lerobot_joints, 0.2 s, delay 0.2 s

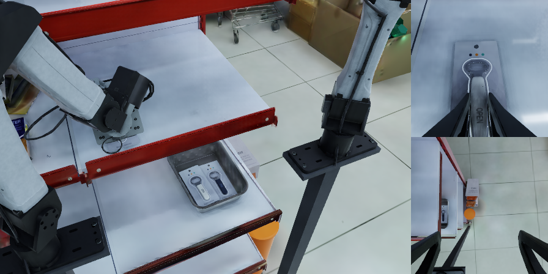R joints -40 91 111 -88 -17 -37, 277 -481 647, 46 0 -89, 0 -100 0, 98. L joints -52 91 28 9 -32 -40, 264 116 360, 73 -6 -68, -5 -100 4, 24. Camera -377 169 915, 66 -29 -70, -40 -92 0
{"right_j1.pos": -40.4, "right_j2.pos": 90.9, "right_j3.pos": 110.5, "right_j4.pos": -87.9, "right_j5.pos": -17.3, "right_j6.pos": -37.2, "right_grip.pos": 100, "left_j1.pos": -52.2, "left_j2.pos": 91.0, "left_j3.pos": 27.8, "left_j4.pos": 8.9, "left_j5.pos": -32.3, "left_j6.pos": -40.0, "left_grip.pos": 24}

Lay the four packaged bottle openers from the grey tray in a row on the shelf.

{"right_j1.pos": -40.4, "right_j2.pos": 90.9, "right_j3.pos": 110.5, "right_j4.pos": -87.9, "right_j5.pos": -17.3, "right_j6.pos": -37.2, "right_grip.pos": 100, "left_j1.pos": -52.1, "left_j2.pos": 91.1, "left_j3.pos": 27.8, "left_j4.pos": 8.9, "left_j5.pos": -32.2, "left_j6.pos": -39.9, "left_grip.pos": 47}
